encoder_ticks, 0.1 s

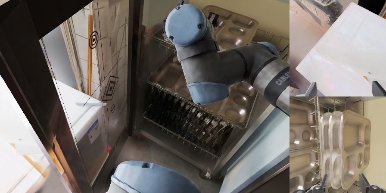R joints 107 -93 99 -134 -137 -48, 551 -196 663, 63 -56 -54, 40 -37 84, 52. L joints -23 -66 -103 -88 64 63, 373 537 612, 48 1 -88, 0 -100 -1, 87. Camera 26 119 1019, 64 -16 -75, -15 -98 8
3271,985,3179,518,494,1507,52,1786,1302,872,1044,2775,2770,87

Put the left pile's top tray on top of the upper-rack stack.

3278,983,3179,526,486,1510,52,1786,1302,872,1044,2775,2770,87
